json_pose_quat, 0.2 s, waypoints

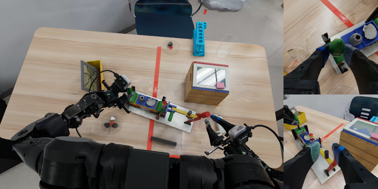R 206 -178 206, 76 63 -13, 64 -77 0, 19. L 310 116 105, 55 -50 -67, -68 -73 -1, 22. Camera -6 22 863, 38 5 -92, 13 -99 0
{"right": {"position": [0.206, -0.178, 0.206], "rotation": [0.225, -0.707, -0.253, -0.620], "gripper": 0.019}, "left": {"position": [0.310, 0.116, 0.105], "rotation": [0.146, 0.849, -0.335, 0.382], "gripper": 0.022}}

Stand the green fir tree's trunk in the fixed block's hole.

{"right": {"rotation": [0.225, -0.708, -0.254, -0.620], "gripper": 0.020}, "left": {"position": [0.311, 0.115, 0.104], "rotation": [0.147, 0.847, -0.338, 0.382], "gripper": 0.000}}
